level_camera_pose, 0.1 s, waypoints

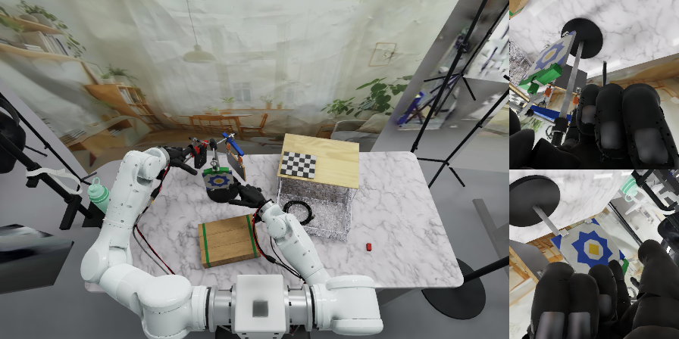R -122 1045 571, -100 8 -3, 3 1 -100, 32, tips -1 -123 193, 17 -154 191, 11 -119 114, 15 -111 103, 21 -115 96. L -288 945 650, 41 90 -15, -9 20 97, 82, tips -68 103 202, -56 205 199, -11 118 119, -7 115 105, 2 117 92. Camera 1290, -2 83 56, 100 3 0
R470761393400508497503501400032t500500500i500500500m500500500r500500500l500500500 L428736412541590485491520597082t500500500i500500500m500500500r500500500l500500500

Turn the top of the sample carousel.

R470761393400508497503500400030t501500500i500499500 L431728421525594478489525596091t493494498i493506497
